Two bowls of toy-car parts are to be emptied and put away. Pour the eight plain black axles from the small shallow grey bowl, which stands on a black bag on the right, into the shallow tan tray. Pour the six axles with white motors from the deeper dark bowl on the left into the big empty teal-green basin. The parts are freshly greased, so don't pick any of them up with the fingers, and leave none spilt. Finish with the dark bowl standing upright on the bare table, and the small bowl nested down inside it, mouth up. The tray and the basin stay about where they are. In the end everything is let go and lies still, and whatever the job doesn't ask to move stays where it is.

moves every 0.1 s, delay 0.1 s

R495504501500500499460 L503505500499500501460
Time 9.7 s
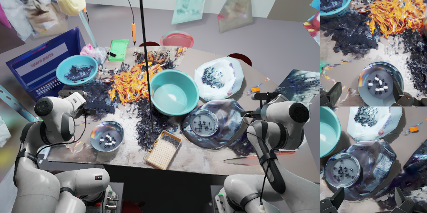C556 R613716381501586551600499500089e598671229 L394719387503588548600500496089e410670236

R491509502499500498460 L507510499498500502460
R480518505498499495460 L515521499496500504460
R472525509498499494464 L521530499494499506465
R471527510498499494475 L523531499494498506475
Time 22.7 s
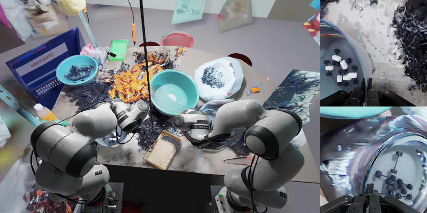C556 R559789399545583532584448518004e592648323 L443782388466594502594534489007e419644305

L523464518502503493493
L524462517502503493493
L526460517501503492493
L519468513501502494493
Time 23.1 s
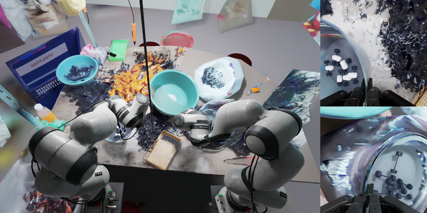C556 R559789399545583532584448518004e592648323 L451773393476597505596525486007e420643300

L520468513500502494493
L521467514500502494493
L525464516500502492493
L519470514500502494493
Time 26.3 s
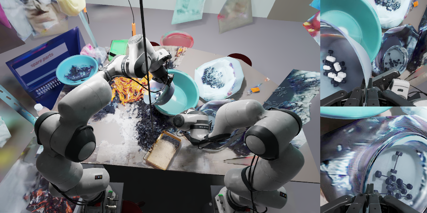C556 R559789399545583532584448518004e592648323 L510707426546589504585458468007e415646321

L520500549497498484493
L520505553497498482493
L520508555498498481493
L518516557497497477493
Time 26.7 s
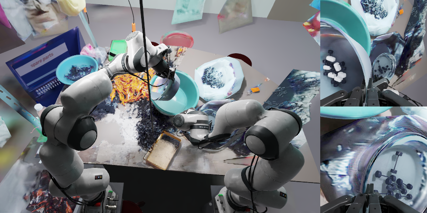C556 R559789399545583532584448518004e592648323 L515707436558581502577445468007e414650332

L516523558497497474493
L510520548497497479493
L501527542497496479493
L497531537496496477493
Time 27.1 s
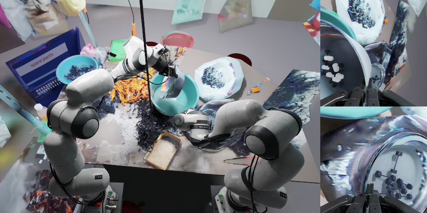C556 R559789399545583532584448518004e592648323 L520714446574568499564430469007e412656342

L495525530497496480493
L487531526497496479493
L483534522497496478493
L476533520496495476493
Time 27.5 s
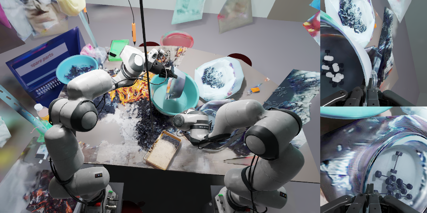C556 R559789399545583532584448518004e592648323 L519722451586551497548418470007e407661350

L471531519496495475493
L468525518496495475493
L466518516496496476493
R496499497499499501496 L467510512495497477493
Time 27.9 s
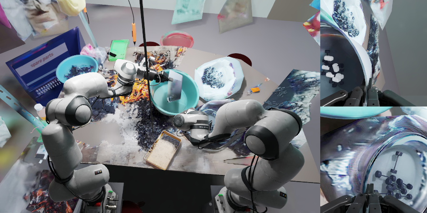C556 R559789399545583532584448518004e592648323 L512731454595531499529408472007e398667356

R492498493498497502496 L468504510495498478493
R482494484495492504496 L473499509496498481493
R474490477493488506496 L479497507497499485493
R480489482496490504496 L486495506497499489493
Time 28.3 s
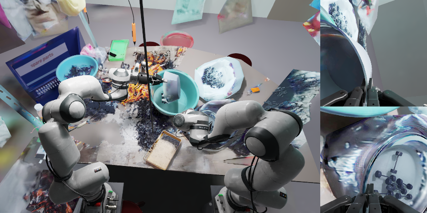C556 R553789395538588529585454525004e590647319 L505734456599515499514404474007e391673360

R480486481497489504496 L492491504497499494493
R478486478495488504496 L496488504497498498493
R476486476494487505496 L497487504498498500493
R473485475495486505496 L499483504498498505493
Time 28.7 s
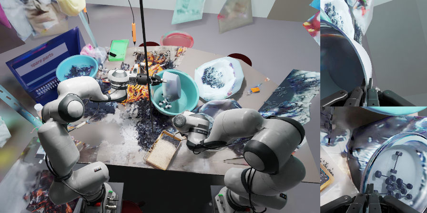C556 R545787388529592526585463538004e585645308 L506733455599512498511404473007e390673360

R471484474495484505496 L501480504498497510493
R471484475496485505496 L503480504498497514493
R470484474495485506496 L506479502498497518493
R469484473494485507496 L508478501498496521493
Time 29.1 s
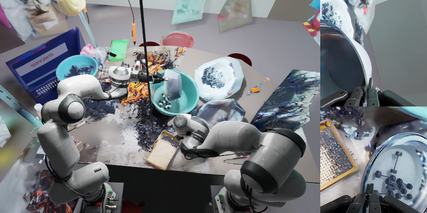C556 R535783380519596523580472552004e581644295 L509727453598520497518406471007e393669357

R471486474493485506496 L506480502498496521493
R469487472493485507496 L503481503498495521493
R468488470491484507496 L501482503498494522493
R470490470491485506496 L498485505499494521493
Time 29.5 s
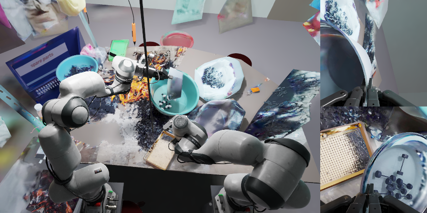C556 R525778372507598519573482565004e581644287 L515720450592538496535412469007e401661350

R469490468490485506496 L498484504499494521493
R469491466489485506496 L497484503499493521493
R471491467489486506496 L496485504499493519493
R468490466488486506496 L495485501499493520493
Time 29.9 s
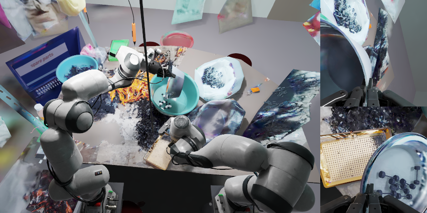C556 R515776364496599512564493577004e584643284 L518714447583556498552421467007e407657344

R466489465487485507496 L493485498499494520493
R468490467487486506496 L491487497499494519493
R467490466486486507496 L487488492499494520493
R466490464485485508496 L484490488499494521493
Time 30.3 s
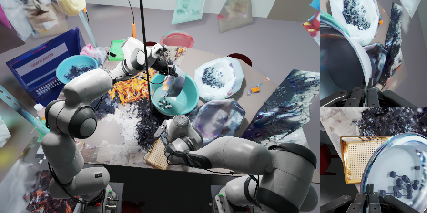C556 R506772356487599503553504585004e585643283 L520708443571570501566433466007e412653339

R469492467486487507496 L482493489499494519493
R469493468485487508496 L476497483499493519493
R469495468484488509496 L469502478499493519493
R470497470484488509496 L466505477499493519493
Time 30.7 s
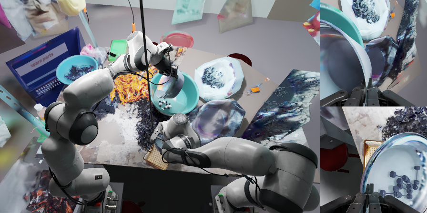C556 R498768348478597492541517590004e587643284 L518705435558582501577446465007e415650332

R476499475483490509496 L459514477499491519493
R480501479483491510496 L455522477499489519493
R484503482482492511496 L452528477499488519493
R488504486485494508496 L459524485499489515493
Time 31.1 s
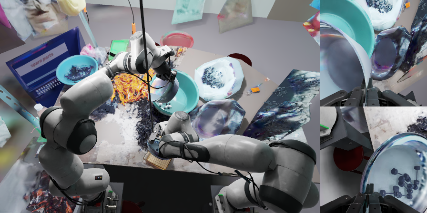C556 R493767343468593480530530590004e587643287 L511708425544590503585460467007e416647323

R491505489485495508496 L459526487499489514493
R493505490485495509496 L457529489499488514493
R495505491484494511496 L453534487498487515493
R496505492486495508496 L461528491499488513493
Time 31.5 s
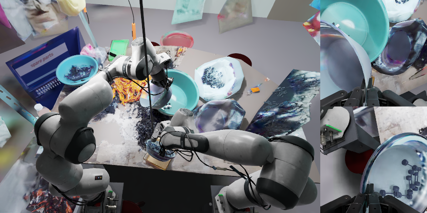C556 R492767342461587470523541588004e586643290 L503714419532595503591470473007e416645316

R497506496486496507496 L460529492499488512493
R498507498485497507496 L459531492499487512493
R499507501484497507496 L455535491499486513493
R499506501486497506496 L462529495499488511493
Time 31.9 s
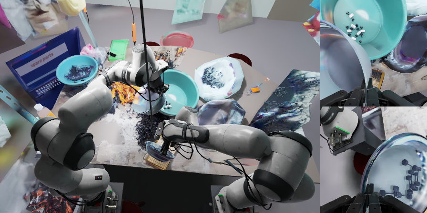C556 R493768343455581462518549585004e586643295 L494722415523597503596478480007e416644311

R499506503485498505496 L462530496500488511493
R498505502485498505496 L461531497500487511493
R498505503484498506496 L458536496500486512493
R498505502487498505496 L465529499501488510493
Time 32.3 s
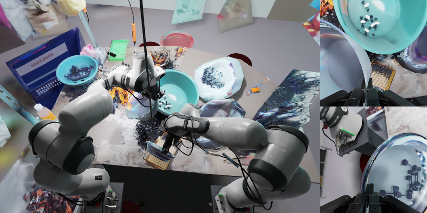C556 R495769345451575456515557581004e585643301 L486731411513599501598487488007e417643308

R498504502487498505496 L464530500501488509493
R498502502486498504496 L463531500502488510493
R499500502485498505496 L459535499502487511493
R499500501487498504496 L466529502502489509493
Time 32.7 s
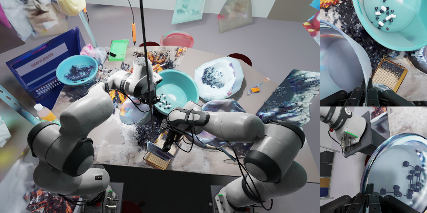C556 R496768347449570450512563577004e584644306 L479739407505600499600495495007e417643307

R500501502487498504496 L465530501502489509493
R500500502487498504496 L463531501502488510493
R501499503486498505496 L460535499502487511493
R500500502488498504496 L467528501502489509493
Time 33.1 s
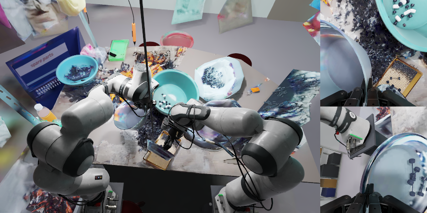C556 R497767349446565446509568573004e584645311 L470748405496600497600504503007e417643307

R501501503487498504496 L468529500502489509493
R501501503487498504496 L466531500502489509493
R502501504486498505496 L463536499502488510493
R502502502487498504496 L470530501502490508493
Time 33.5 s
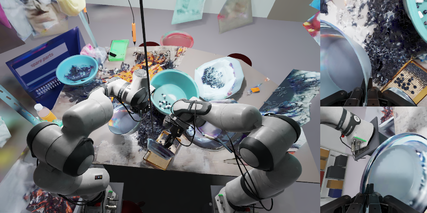C556 R498766351443559442506573568004e584646315 L462755401488599495599512511007e416643307

R502503503487498504496 L471532500502490508493
R503502503486498504496 L470534500501490509493
R503502503486498504496 L466538498501489510493
R503503502487498503496 L473532501501491508493
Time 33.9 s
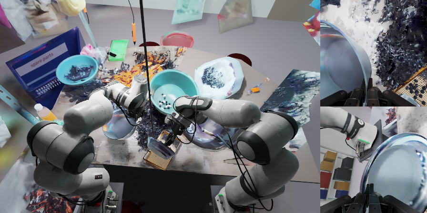C556 R499766353441553439503577563004e585648320 L454763398481598492596521519007e416643309

R503503502487498504496 L473533500501491508493
R504503502486497504496 L472535499501491509493
R504502503486497505496 L468538498501490510493
R504503502487497504496 L475532500501492507493
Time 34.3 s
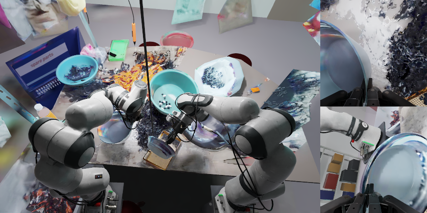C556 R499765355439546436500581558004e585650325 L446772396473596489592529525007e415644314

R504503503487497504496 L477536500501492506493
R505502503486497504496 L478539501502492506493
R505501503485497505496 L477542500502492507493
R505502502487497504496 L482537500501493505493
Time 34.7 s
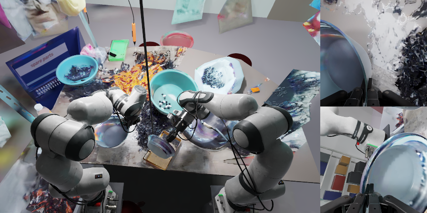C556 R500764357437539433496585552004e586652330 L439781394467593486588536530007e414646320

R506502502487497504496 L488535502501495503493
R506501501487497504496 L492532504502496502493
R505500500487496504496 L494530505503497501493
R505501500487496503496 L496527504503497501493
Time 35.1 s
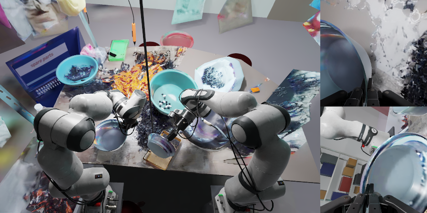C556 R501763359435532431493588547004e586655334 L436789393465592484586538533007e412648327

R505502500488497503496 L497524504502498501493
R505503499489497502496 L498520504502498501493
R505504498490497501496 L499516504503498501493
R505503498490497502496 L500515505503498501493
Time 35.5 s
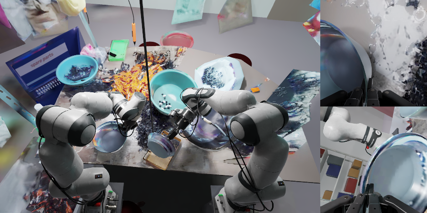C556 R501762360435527429490590543004e587656337 L435794392465592483586539534007e411649331

R505502497490496502496 L500515505503499501493
R505502498489496502496 L501516505
R505503498490497502496 L501515505
R505504497491497501496 L501513505
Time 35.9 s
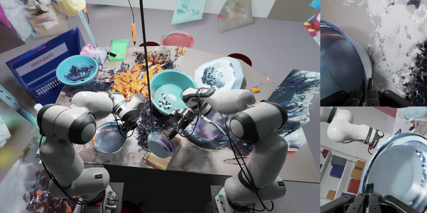C556 R501761360435523428488591540004e587658339 L435796392464592483585540534007e411650333

R505505497492497500496 L501510505
R504504496492497500496 L502508506503499500493
R504504495492497500496 L502507506503499500493
R504504495492497500496 L502506506503499500493
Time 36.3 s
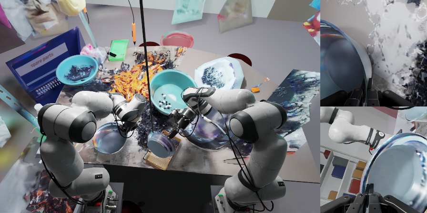C556 R502761361434522428488591539004e587658340 L435797392465592483586539534007e411651334

R504504495493497500496 L501506505503499500493
R504504496493497500496 L501506505
R504504496493497500496 L501506505
R504504495493497500496 L501506505
R504505495493497500496 L501506505
R505505495493497500496 L500506504
R505505495493497500496 L500505502
R505505495493497500496 L500503501
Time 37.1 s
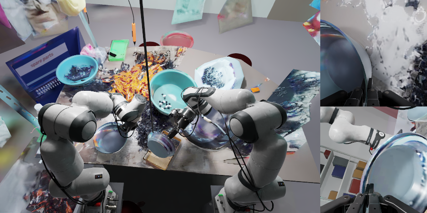C556 R502761361434522428488591540004e587658340 L435798394464592485585539535007e411651335

R504505495493497500496
R504505495493497500496
R504505496493497500496
R503505498495497499496
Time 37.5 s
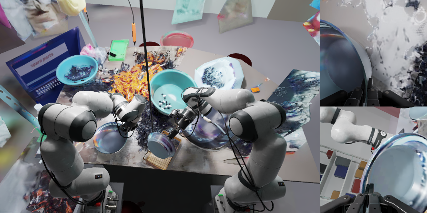C556 R502761360435519426486592536004e587659341 L435798394464592485585539535007e411651335

R502503499497498498496
hold
R502499499
R502499498
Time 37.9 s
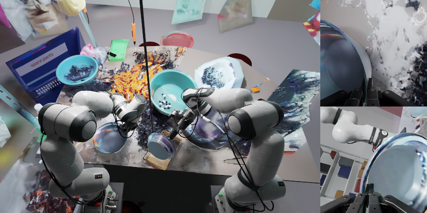C556 R502762360435517426486593534004e587661344 L435798394464592485585539535007e411651335

R502499498
R501499498
R501499498
R501500498
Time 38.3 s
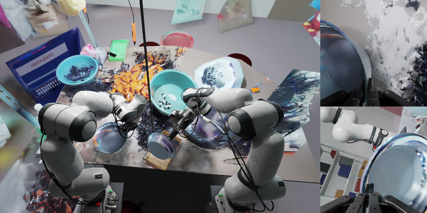C556 R503762360436517425486593534004e587661344 L435798394464592485585539535007e411651335

hold
hold
hold
hold
